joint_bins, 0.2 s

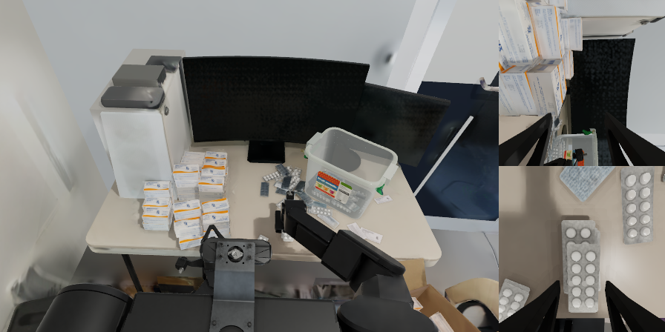R joints -44 20 63 -72 -54 -45 68, 515 -145 36, 22 -1 -97, -1 -100 0, 47. L joints -6 -3 -29 106 90 12 40, 403 99 160, 98 19 -4, 4 -2 100, 56. Camera -124 -22 945, 73 2 -69, 4 -100 1

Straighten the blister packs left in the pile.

127 129 128 125 129 127 131 123 128 128 128 128 128 128 128 144
